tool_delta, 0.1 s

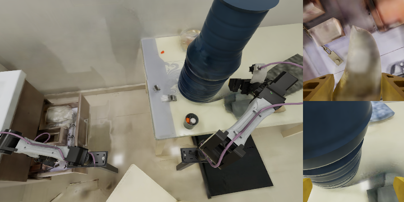R 429 591 431, -3 53 85, 100 0 3, 94. L -660 1128 163, -25 97 2, 24 5 97, 50. Camera 1286, 0 88 48, 100 0 0

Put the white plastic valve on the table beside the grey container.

R500500500 L501502489501499499493
